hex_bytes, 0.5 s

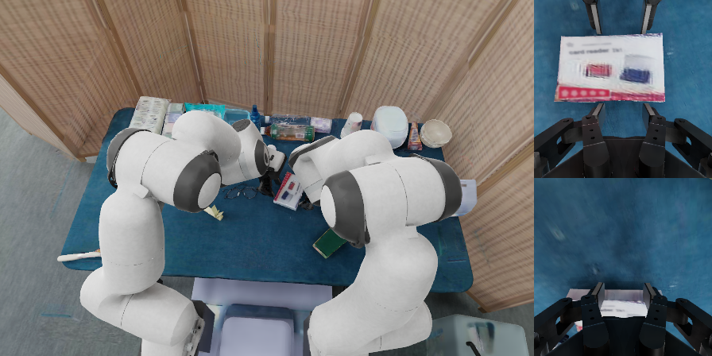R 148 1061 523, -33 93 16, -40 2 -91, 49. L 36 1068 568, 34 93 -14, -39 0 -92, 47. Camera 1104, 1 87 50, 100 -1 0

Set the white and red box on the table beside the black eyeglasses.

77698C83773E7F561A6D078EA607D48C7805605724
